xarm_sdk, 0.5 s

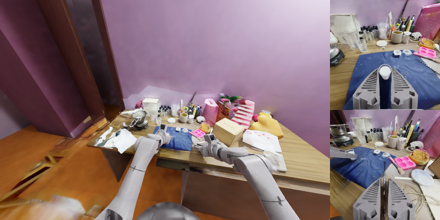R 535 -217 19, 73 23 -64, 30 -95 0, 26. L 622 5 35, 75 -24 -61, -30 -95 0, 44. Base. Camera 43 24 615, 87 0 -50, 0 -100 0
right.set_servo_cartesian([534.8, -217.5, 19.4, -179.9, -49.9, 17.5])
right.set_gripper_position(182)
left.set_servo_cartesian([622.3, 5.4, 34.6, 179.9, -52.3, -17.3])
left.set_gripper_position(312)
base.move(0.0, 0.0, 0.0)

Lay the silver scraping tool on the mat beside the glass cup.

right.set_servo_cartesian([536.8, -220.1, 18.3, -180.5, -50.0, 17.8])
right.set_gripper_position(183)
left.set_servo_cartesian([621.6, 4.7, 49.3, 179.6, -52.1, -17.0])
left.set_gripper_position(262)
base.move(-0.2, 0.0, 0.0)
